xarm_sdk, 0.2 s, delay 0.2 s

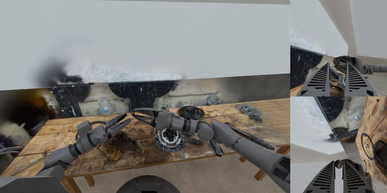R 251 71 187, 26 96 10, -25 16 -96, 24. L 225 120 176, 49 -82 29, -87 -46 16, 51. Base. Camera -233 22 570, 86 0 -50, 0 -100 0
right.set_servo_cartesian([250.9, 71.2, 187.4, -84.3, 16.2, -13.3])
right.set_gripper_position(167)
left.set_servo_cartesian([224.8, 120.3, 176.4, 28.8, -70.9, 90.4])
left.set_gripper_position(358)
base.move(0.0, 0.0, 0.0)

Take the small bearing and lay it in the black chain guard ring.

right.set_servo_cartesian([249.5, 72.1, 186.4, -84.3, 16.3, -13.3])
right.set_gripper_position(124)
left.set_servo_cartesian([233.0, 111.1, 184.8, 27.0, -71.0, 92.5])
left.set_gripper_position(361)
base.move(-0.2, -0.1, 0.0)
